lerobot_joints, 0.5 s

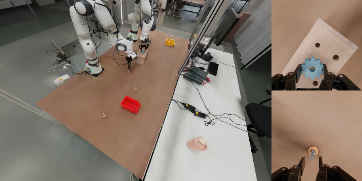R joints 59 2 -31 -151 3 153 -6, 378 -324 92, 0 0 -100, 53 -85 0, 34. L joints -32 30 -23 -101 14 126 -12, 409 14 157, 0 0 -100, -74 -67 0, 52. Camera 853 -1147 882, -23 55 -80, 88 46 6
{"right_j1.pos": 58.6, "right_j2.pos": 1.9, "right_j3.pos": -30.8, "right_j4.pos": -151.3, "right_j5.pos": 2.6, "right_j6.pos": 152.5, "right_j7.pos": -5.6, "right_grip.pos": 40, "left_j1.pos": -31.9, "left_j2.pos": 29.6, "left_j3.pos": -23.1, "left_j4.pos": -101.0, "left_j5.pos": 13.9, "left_j6.pos": 126.4, "left_j7.pos": -12.3, "left_grip.pos": 60}

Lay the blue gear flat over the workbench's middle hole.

{"right_j1.pos": 57.3, "right_j2.pos": 9.7, "right_j3.pos": -27.1, "right_j4.pos": -151.2, "right_j5.pos": 13.7, "right_j6.pos": 159.1, "right_j7.pos": -13.1, "right_grip.pos": 40, "left_j1.pos": -32.2, "left_j2.pos": 31.5, "left_j3.pos": -22.9, "left_j4.pos": -100.8, "left_j5.pos": 14.9, "left_j6.pos": 127.9, "left_j7.pos": -13.0, "left_grip.pos": 13}
